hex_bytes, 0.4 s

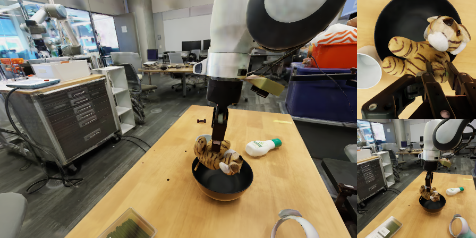R 86 237 332, -9 99 -11, -25 -13 -96, 20. Camera 394, -2 43 90, 100 5 0

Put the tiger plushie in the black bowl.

8347D4918800800800FFE
